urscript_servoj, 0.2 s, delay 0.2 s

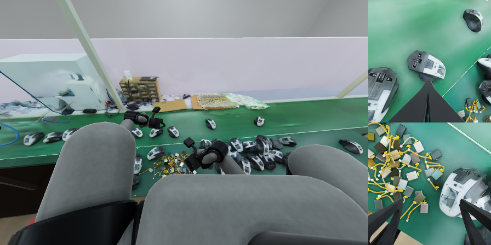R joints 19 25 -42 -145 15 89 19, 321 8 89, 32 27 -91, 65 -76 0, 86. L joints -6 38 -3 -104 36 59 -33, 556 201 111, 42 -58 -70, -44 -80 40, 0. Torso joints 674. Base. Camera 64 61 647, 70 0 -72, 1 -100 1
servoj([0.3234, 0.4369, -0.7247, -2.5266, 0.2654, 1.5519, 0.3293]) # right
rq_move(12) # right
servoj([-0.1123, 0.6583, -0.0599, -1.8210, 0.6198, 1.0250, -0.5685]) # left
rq_move(255) # left
set_torso([0.674])
set_base([0.000, 0.000, 0.0000])

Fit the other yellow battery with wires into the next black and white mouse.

servoj([0.3563, 0.4461, -0.7298, -2.5262, 0.2451, 1.5519, 0.3293]) # right
rq_move(8) # right
servoj([-0.1123, 0.6583, -0.0688, -1.8031, 0.6198, 1.0031, -0.5685]) # left
set_torso([0.680])
set_base([0.000, 0.000, 0.0003])
